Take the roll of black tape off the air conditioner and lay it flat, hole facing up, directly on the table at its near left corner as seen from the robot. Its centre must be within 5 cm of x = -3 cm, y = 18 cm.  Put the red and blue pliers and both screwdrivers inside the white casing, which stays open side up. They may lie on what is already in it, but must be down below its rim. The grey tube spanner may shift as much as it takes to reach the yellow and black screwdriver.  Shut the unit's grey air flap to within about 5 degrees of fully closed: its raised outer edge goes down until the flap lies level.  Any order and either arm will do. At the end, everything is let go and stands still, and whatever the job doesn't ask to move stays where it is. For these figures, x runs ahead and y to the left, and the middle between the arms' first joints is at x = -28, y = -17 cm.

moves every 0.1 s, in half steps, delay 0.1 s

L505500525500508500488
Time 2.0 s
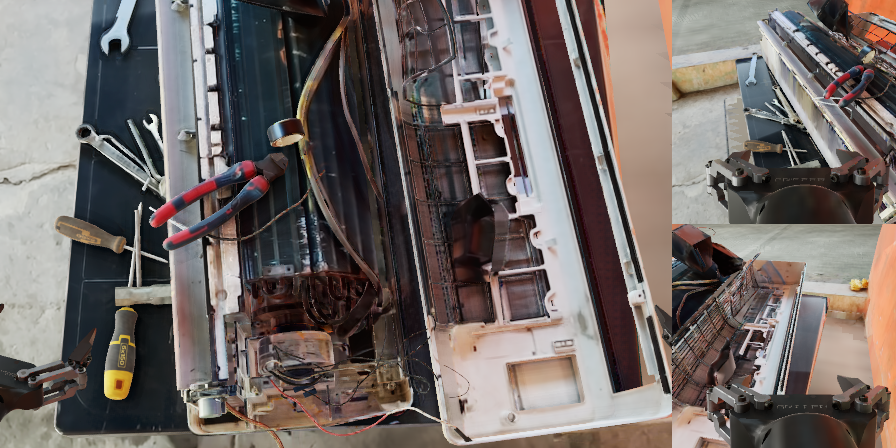C571 R596714306478557579596500526102e591674159 L427717303521561577597500474102e424665158

L509498551498514500488
L515496591498526502468
L522498614498534502474e337506640
L518498627498536502460e333478667
L514506628495536503471
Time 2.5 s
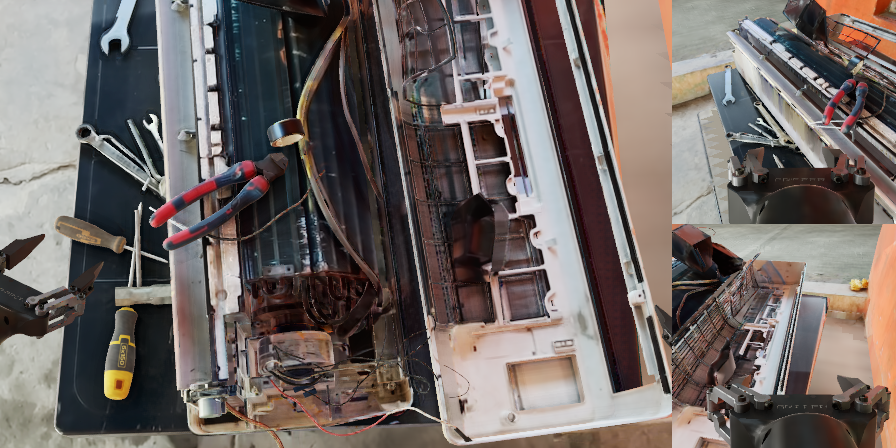C571 R596714306478557579596500526102e591674159 L432715323536562570589500454067e401668180

L515506630495534503460
L515510630497534505470
L526522623497536505462e440430694
L531532620495536505474e493492685
L538540606493534506488e534546665
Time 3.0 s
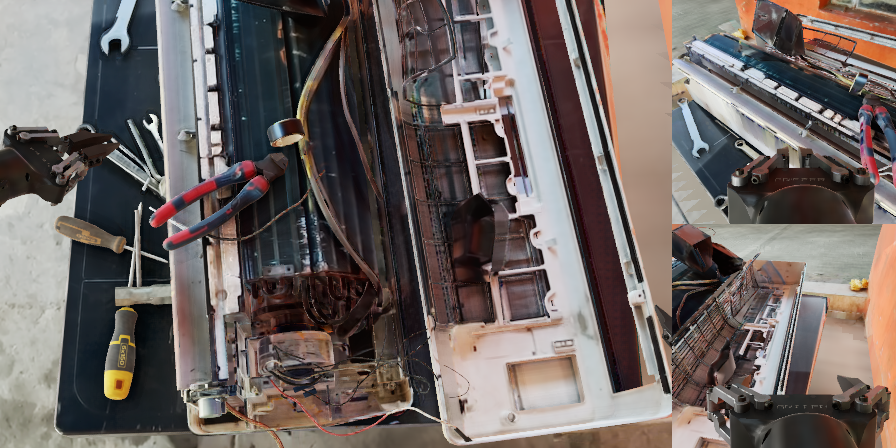C571 R596714306478557579596500526102e591674159 L441717354555564553569501427006e378659226

L549538606495534503500e555562658
L538528576498524500500e548540613
L518522545498512500500
L504514518
L504504507
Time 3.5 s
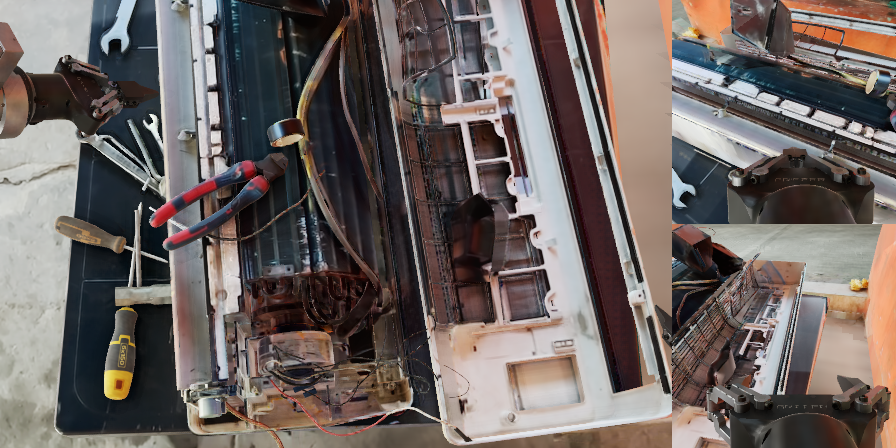C571 R596714306478557579596500526102e591674159 L450724371564567538551500414000e386668254

hold
hold
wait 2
L503518505
L506538511
L506540507
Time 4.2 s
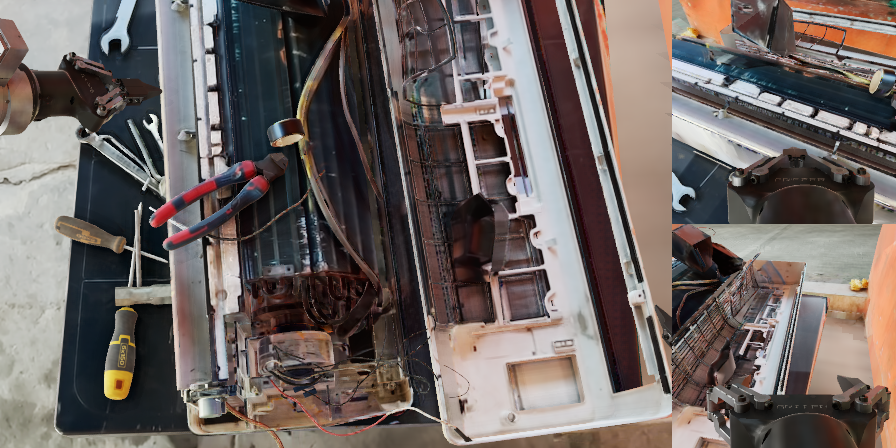C571 R596714306478557579596500526102e591674159 L451726373564567538550500414000e387669256

L499528504
L496520503
L498522500
L500526498
L499530496
